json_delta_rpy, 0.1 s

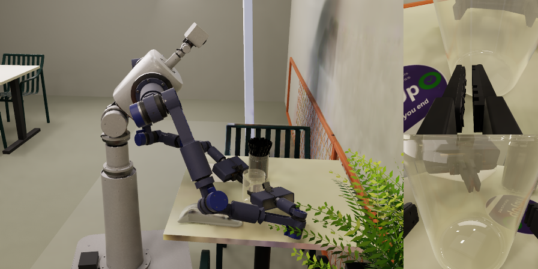R 559 -251 70, -30 94 -14, 95 30 1, 81. L 529 -153 57, 52 -78 -34, -84 -55 -1, 5. Base. Camera 124 -1829 912, 12 93 -34, 99 -12 0

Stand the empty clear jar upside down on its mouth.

{"right": {"position": {"x": 0.3, "y": 0.4, "z": 0.0}, "rotation": {"roll": 0.2, "pitch": 0.2, "yaw": -0.1}}, "left": {"position": {"x": 0.8, "y": -0.6, "z": 0.0}, "rotation": {"roll": 0.0, "pitch": 0.1, "yaw": 0.1}, "grip": 0.04}}
